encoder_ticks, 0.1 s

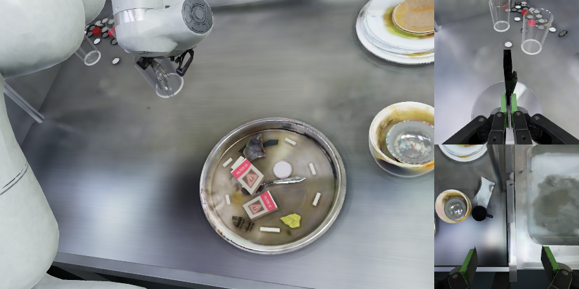R joints -3 -62 -7 -161 -3 125 -7, 346 -353 384, 44 1 -90, 3 -100 0, 88. L joints 7 27 2 -113 91 140 -135, 669 516 147, 39 73 -56, 90 -42 8, 7. Camera 4 1 721, 51 35 -78, 20 -94 -28
2017,1343,1968,215,2012,3467,1968,88,2122,2360,2072,759,3081,3636,517,7

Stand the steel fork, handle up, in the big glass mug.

2017,1343,1968,215,2012,3467,1968,88,2122,2360,2072,759,3081,3636,517,27
